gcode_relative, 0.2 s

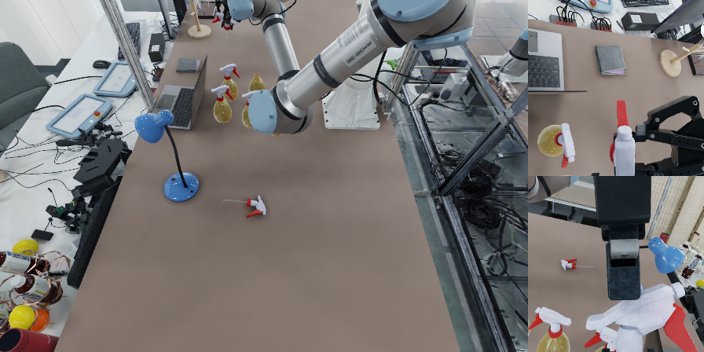R 570 -105 370, 17 84 -51, 97 -5 24, 35. L 553 -68 427, 22 -52 -82, -18 -85 49, 49. Camera 368 1117 1009, 3 -58 -82, -100 -3 -1

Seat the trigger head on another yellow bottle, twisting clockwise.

T1 G91 G1 X-0.5 Y1.5 Z2.3 A0.0 B0.0 C0.0 S16.0
T2 G91 G1 X0.4 Y-0.3 Z1.1 A-0.1 B0.0 C-0.1 S49.3
